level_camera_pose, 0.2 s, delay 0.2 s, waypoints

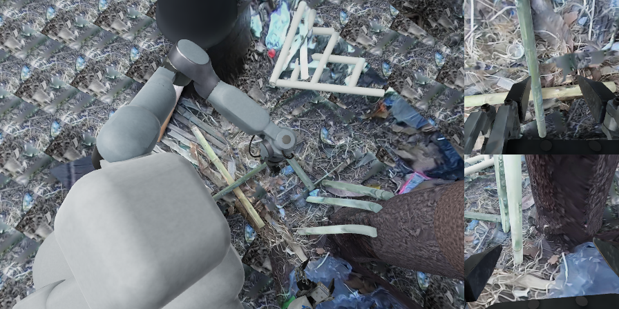R 298 1131 -116, 54 56 63, 75 3 -66, 101. L 127 1193 238, -5 99 -9, 51 -5 -86, 54. Camera 1352, 0 97 24, 100 0 0
R574783221554556563575503434101 L532798309495599491551495414054

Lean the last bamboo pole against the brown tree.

L529800314488599490555498416054
